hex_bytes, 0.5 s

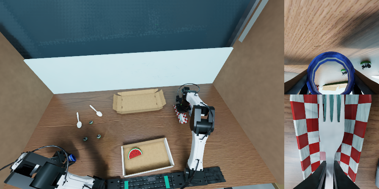R 299 841 514, -1 100 5, 99 1 12, 9. L -457 808 167, 45 82 36, -65 2 76, 52. Camera 872, -2 76 65, 100 2 0

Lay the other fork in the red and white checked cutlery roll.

7E57FC86D8097F2800BFC800800800800800800E2C
